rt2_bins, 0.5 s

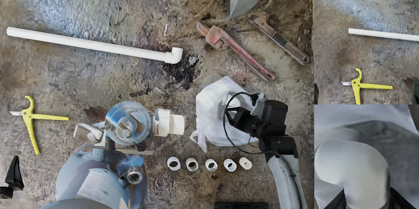R 374 -170 61, 25 38 -89, -35 -82 -45, 42. L 273 511 306, 84 0 -55, 1 -100 2, 98. Camera 497 129 1060, -10 -4 -99, 2 -100 4

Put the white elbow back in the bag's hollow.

0 127 128 128 128 129 128 163 128 128 128 128 128 128 0
